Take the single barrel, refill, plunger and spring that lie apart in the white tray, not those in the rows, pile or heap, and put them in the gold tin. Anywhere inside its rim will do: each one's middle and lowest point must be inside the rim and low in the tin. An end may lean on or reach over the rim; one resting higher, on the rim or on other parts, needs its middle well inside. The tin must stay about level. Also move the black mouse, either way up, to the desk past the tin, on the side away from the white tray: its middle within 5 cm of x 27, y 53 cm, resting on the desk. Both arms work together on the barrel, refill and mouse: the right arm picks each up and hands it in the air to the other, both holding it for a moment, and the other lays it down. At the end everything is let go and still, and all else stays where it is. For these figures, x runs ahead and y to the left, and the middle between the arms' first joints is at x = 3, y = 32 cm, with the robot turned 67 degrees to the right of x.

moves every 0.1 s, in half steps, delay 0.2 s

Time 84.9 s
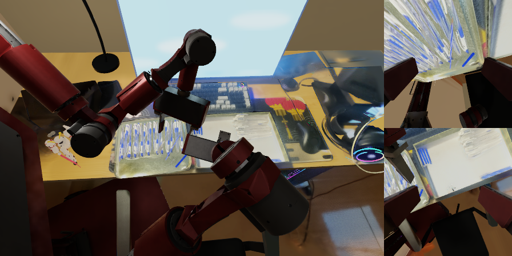C559 R523620302513590541595500470086e478612235 L490637323480588458591501458093e446606315

R504498500501500498500
R504498500503502499506
R504498500503502499506
R504498502
R505498503
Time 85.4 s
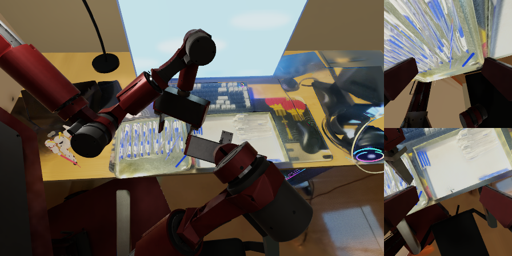C559 R524620302514590542595500470092e479613235 L490637323480588458591501458093e446606315

R506498501503500499500
R504498500
R504498500
R504498500503500499500
R504498502
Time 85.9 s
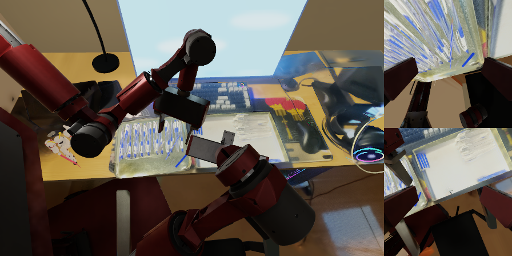C559 R526619303514589543595500469092e479613234 L490637323480588458591501458093e446606315

hold
hold
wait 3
R505502503e501502498
R519506515504498497500e509502496
R536512530507496495500e521504490
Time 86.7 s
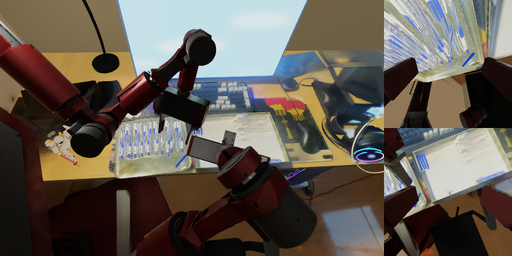C559 R526619303514588545595500469092e480613234 L490637323480588458591501458093e446606315

R551518540508494493500e532504487
R566522550511494492500e541504485
R580526555514494491500e548504482
R589530558516496490500e554502478
R598530555520500492500e559502474
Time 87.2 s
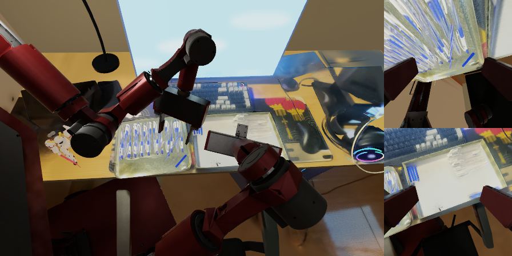C559 R541624315518583554597496474092e488614231 L490637323480588458591501458093e446606315

R606530548521502495500e561498473
R615530539521506495500e564494472
R622528530522510496500e562492471
R625524515522514498500e560492470
R628522501522518498500e559490470
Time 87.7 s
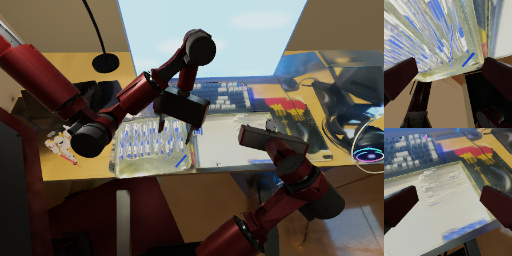C559 R570632327524569568595496470092e503613224 L490637323480588458591501458093e446606315

R625518488522520498500e552490469
R618516478519520498500e546488472
R607514472514520498500e542488476
R589512472512518499500e532488481
R567508474509514500500e523492485
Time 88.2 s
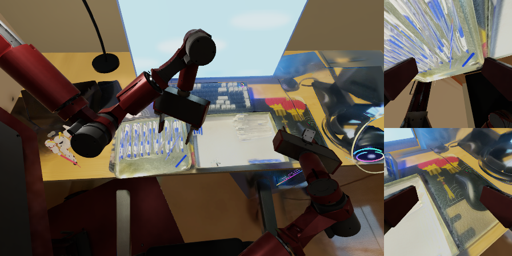C559 R601637324538556574589502453092e516611217 L490637323480588458591501458093e446606315

R538504484504508500500e514496491
R514500494e506498497
hold
hold
hold
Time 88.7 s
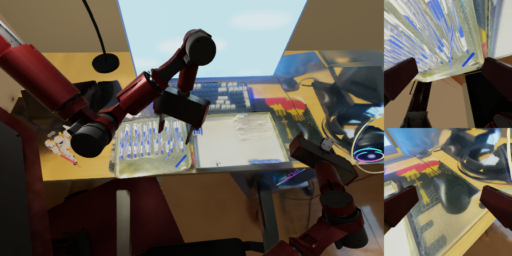C559 R611637321543553573585504448092e520609215 L490637323480588458591501458093e447605315

hold
R505508503 L504492500
R510516507 L509484500
R511516510 L511480501
R511516510 L511480501
R511518510 L511480501
R509518509 L511480501
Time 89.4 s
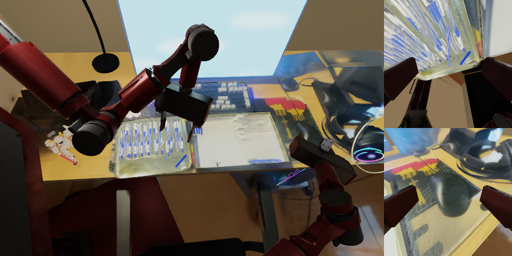C559 R613641322543553573585503448092e522607216 L492633323480589458591501459093e449603315

R506518510 L512480504
R506518510 L512482502
R504516509 L512482502
R503512506 L512482502
R502512505 L514482503
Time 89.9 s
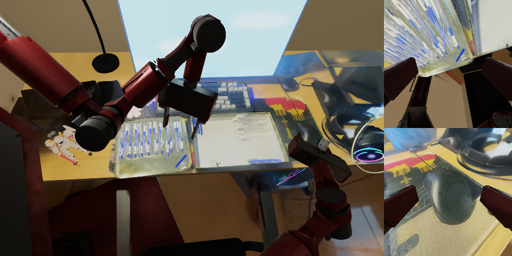C559 R615646324543553573585503448092e524603218 L495628324480589458591501459093e452599316

R502510505 L515482501500498500500
R502510505 L517484502505492498500
R503510504 L519486503511488497500
R501506503 L519488503511488497500
L519488503511488497500
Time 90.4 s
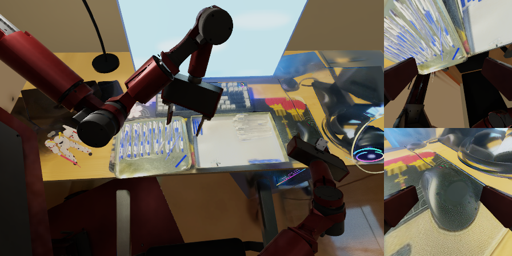C559 R616648326543552574585503448092e525601219 L499624324483590460593502464093e454596317

R500500500500500500500 L500500500500500500500
L500500500500500500500
L504498502
hold
hold
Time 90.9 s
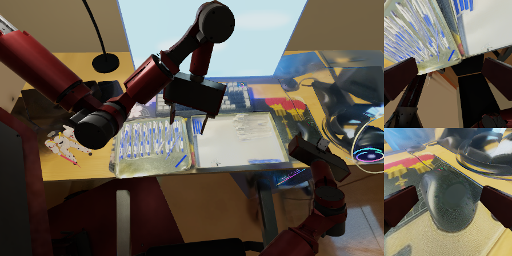C559 R616647325544552574585504447092e525601219 L501623324486592463595502468093e455595315

hold
R499502502 L509496500505496498500
R497504501500498500500 L519492503508490497500
R496504503499496502500 L521490504508488497500
R496504503 L521488504510488498500
L519488503511488497500
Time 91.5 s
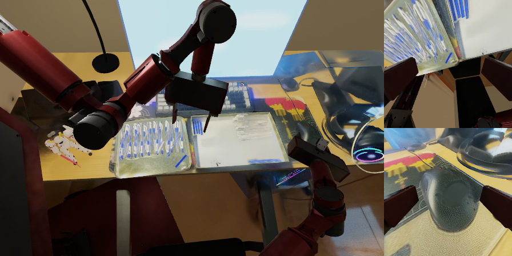C559 R615648326542552574586503449092e525601219 L504622325489594467597502474093e455594315

L520488501511490497500
R499500502500500500460 L520490501510490498500
R499500502500500500460 L521490504508488497500
R500500500500500500460 L521490504509488496500
R500500500500500500460 L521490504511488497500e503500506
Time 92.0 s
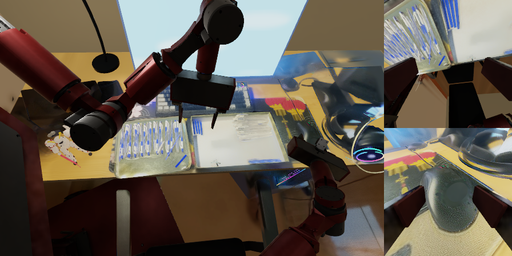C559 R615648326542552574586503449067e526601219 L509619326494597475599502485093e456592314

R500500500500500500460 L511494501505494498500e503502508
R500500500500500500460 L502498496
R500492500
R499482497
R497478496
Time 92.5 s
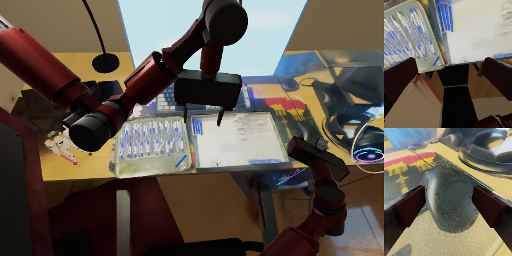C559 R615648326542553574586504449067e525601219 L512617325497598479600501490093e457591314

R497480496
R500478496
R500480496
R499488497 Le500506513
R498490499 Le502508514
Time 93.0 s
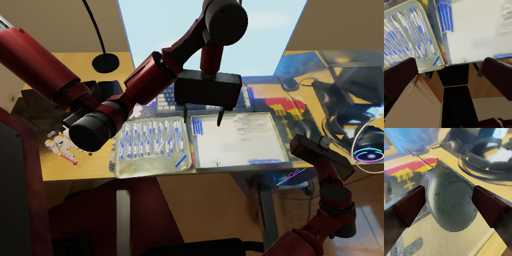C559 R615642325542552574586504449067e525602218 L512617325497598479600501490093e457591314

R499486497e492502507
R499486497e492500507
R496488498
R496490498
R498490499
